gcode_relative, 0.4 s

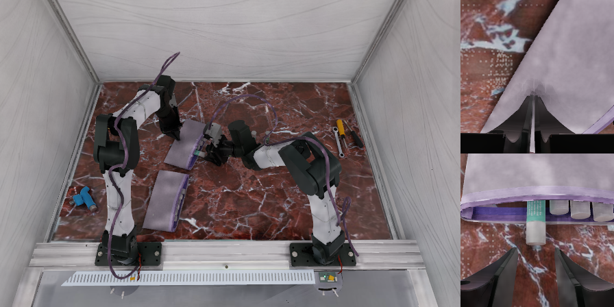R 356 69 32, 31 84 -44, 94 -34 0, 34. L 432 190 35, 17 -15 -97, 18 -97 18, 0. Camera -174 -3 941, 50 -1 -86, 0 -100 1

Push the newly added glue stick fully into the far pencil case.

T1 G91 G1 X4.6 Y13.1 Z-19.5 A-1.5 B2.7 C-2.1 S1.4
